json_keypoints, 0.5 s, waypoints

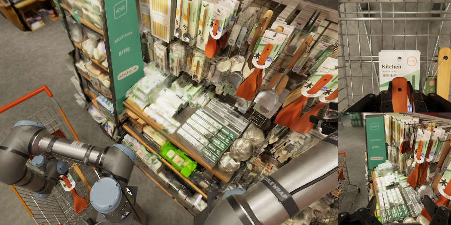R 219 -415 1416, 69 49 -53, 57 -82 -1, 88. L 194 774 464, -6 -7 -100, 73 -69 0, 30. Camera -125 8 1884, 55 3 -84, 7 -100 1
{"right": {"points": [136.2, -473.3, 1479.8, 188.7, -370.7, 1416.4, 250.2, -459.0, 1415.8]}, "left": {"points": [201.1, 782.3, 583.6, 212.0, 757.2, 464.1, 176.1, 791.3, 463.9]}}

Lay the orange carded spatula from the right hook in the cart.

{"right": {"points": [136.2, -473.4, 1480.0, 188.6, -370.8, 1416.6, 250.2, -459.1, 1416.0]}, "left": {"points": [201.6, 782.2, 583.4, 217.7, 752.3, 464.0, 171.5, 796.1, 463.8]}}
